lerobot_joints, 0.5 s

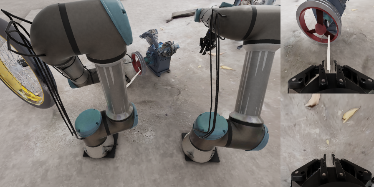R joints -96 -126 -70 -84 104 -128, 665 -392 134, -15 25 -96, -86 -51 0, 25. L joints -68 -89 -146 -23 62 -114, 434 148 67, 35 -36 -87, -73 -69 0, 36. Camera -334 -3 754, 68 6 -73, 5 -100 -3
{"right_j1.pos": -95.9, "right_j2.pos": -125.8, "right_j3.pos": -70.1, "right_j4.pos": -84.5, "right_j5.pos": 103.6, "right_j6.pos": -127.8, "right_grip.pos": 28, "left_j1.pos": -67.6, "left_j2.pos": -88.7, "left_j3.pos": -146.3, "left_j4.pos": -22.9, "left_j5.pos": 62.3, "left_j6.pos": -114.2, "left_grip.pos": 42}

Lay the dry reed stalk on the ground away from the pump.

{"right_j1.pos": -95.9, "right_j2.pos": -125.8, "right_j3.pos": -70.1, "right_j4.pos": -84.5, "right_j5.pos": 103.6, "right_j6.pos": -127.8, "right_grip.pos": 29, "left_j1.pos": -70.3, "left_j2.pos": -99.0, "left_j3.pos": -146.8, "left_j4.pos": -9.6, "left_j5.pos": 61.1, "left_j6.pos": -117.8, "left_grip.pos": 0}
